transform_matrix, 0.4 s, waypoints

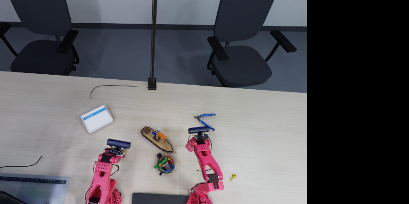R 231 -159 65, 35 5 -93, -61 77 -19, 11. L 162 176 93, 47 -4 -88, -10 -99 -1, 26. Camera -105 24 878, 57 0 -82, 4 -100 3
right matrix: -0.706 -0.614 0.353 0.231 -0.642 0.765 0.046 -0.159 -0.298 -0.194 -0.935 0.065; gripper: 0.011
left matrix: 0.876 -0.101 0.472 0.162 -0.095 -0.995 -0.035 0.176 0.473 -0.014 -0.881 0.093; gripper: 0.026

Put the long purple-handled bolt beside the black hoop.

right matrix: -0.871 -0.045 0.490 0.237 -0.086 0.994 -0.061 -0.227 -0.484 -0.095 -0.870 0.047; gripper: 0.010
left matrix: 0.876 -0.101 0.471 0.162 -0.096 -0.995 -0.035 0.176 0.472 -0.015 -0.881 0.093
